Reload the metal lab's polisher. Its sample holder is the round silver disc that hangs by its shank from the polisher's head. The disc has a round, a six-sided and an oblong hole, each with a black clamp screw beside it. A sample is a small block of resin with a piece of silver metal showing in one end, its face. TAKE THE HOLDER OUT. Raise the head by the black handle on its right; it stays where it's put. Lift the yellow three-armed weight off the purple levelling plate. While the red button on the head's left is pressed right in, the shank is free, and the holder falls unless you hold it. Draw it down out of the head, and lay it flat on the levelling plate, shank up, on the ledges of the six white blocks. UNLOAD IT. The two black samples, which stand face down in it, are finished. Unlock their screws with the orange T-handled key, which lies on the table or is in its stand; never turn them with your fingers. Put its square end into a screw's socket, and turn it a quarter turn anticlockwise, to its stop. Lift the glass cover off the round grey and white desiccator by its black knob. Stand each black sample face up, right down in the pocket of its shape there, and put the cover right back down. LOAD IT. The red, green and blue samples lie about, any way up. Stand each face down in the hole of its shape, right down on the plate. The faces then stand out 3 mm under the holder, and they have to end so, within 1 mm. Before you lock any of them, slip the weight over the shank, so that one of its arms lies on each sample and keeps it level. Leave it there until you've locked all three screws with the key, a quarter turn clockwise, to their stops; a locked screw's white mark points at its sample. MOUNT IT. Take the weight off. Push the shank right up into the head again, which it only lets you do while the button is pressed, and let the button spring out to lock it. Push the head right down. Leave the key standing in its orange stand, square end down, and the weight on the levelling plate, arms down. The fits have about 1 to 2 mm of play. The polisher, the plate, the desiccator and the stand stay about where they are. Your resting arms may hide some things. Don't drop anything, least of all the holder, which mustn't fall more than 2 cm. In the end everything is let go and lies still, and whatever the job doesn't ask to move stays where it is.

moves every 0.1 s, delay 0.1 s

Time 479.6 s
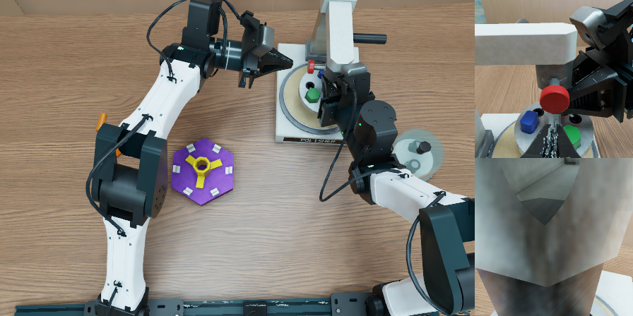C571 R548684353471518594595500530018 L526671352599514492492500400000

R500513498496500499490 L498496499
R500513498496500499490
R500513498496500499490 L499502500
R500513498497500499490 L500502500
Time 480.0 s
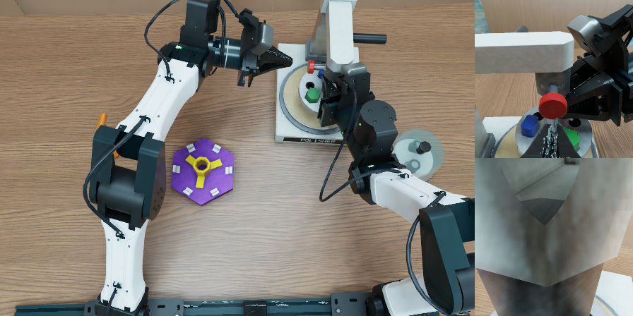C571 R548684353471518594595500530018 L525669352599514492492500400000

R501513498497500499490 L500502500
R501515497496500499529 L494506495500500505540
R501517496495500499529 L488509491501500510540
R501518496495500499521 L475511485509500519540
R501525493492500499500 L464511483518501526523
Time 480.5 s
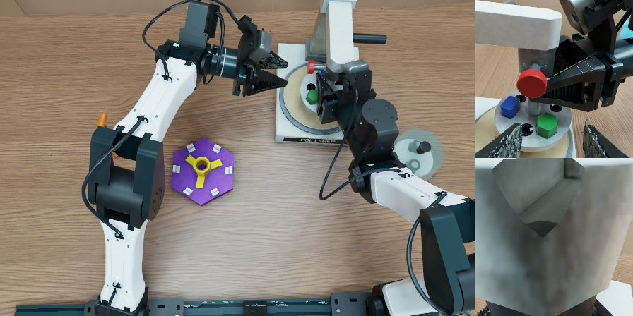C571 R548680354471514595596499530046 L521674344597523487492481402047

R502531489490500498500 L454519479525504534514
R503531485490500498500 L448525476527506541500
R506529476490500498500 L443532472524508546500
R509531467489500498500 L439540466517507550500
